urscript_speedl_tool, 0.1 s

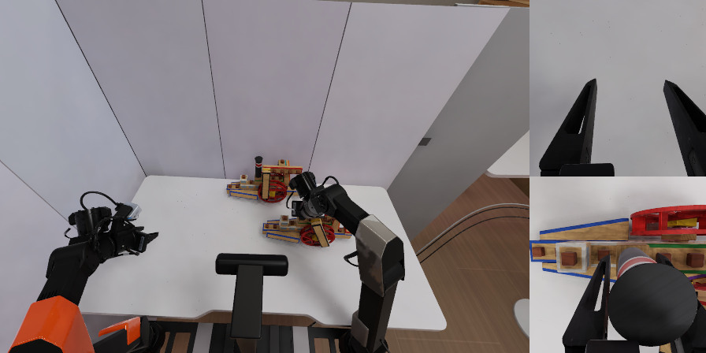R 162 644 455, 1 87 50, 100 1 -3, 35. L -341 626 353, 21 71 68, 95 0 -30, 52. Camera 808, 3 72 70, 100 -4 0

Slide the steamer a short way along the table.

speedl(in_tool([-0.003, -0.011, -0.136, 0.00, 0.00, 0.00]), a=5) # right
rq_move(164) # right
speedl(in_tool([0.000, 0.000, 0.000, 0.00, 0.00, 0.00]), a=5) # left
rq_move(115) # left
